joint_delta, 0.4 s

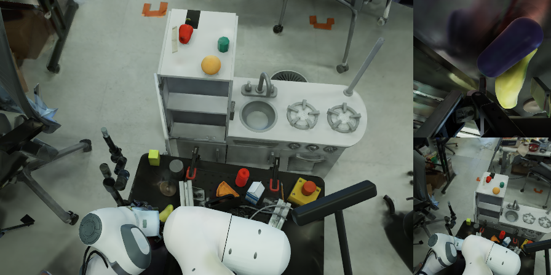R joints -3 -60 126 -163 78 141 80, 123 201 -92, 38 -31 -87, 61 79 -2, 56. Camera -190 7 1106, 45 8 -89, 17 -98 0

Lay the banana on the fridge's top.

R502486512505510509500499
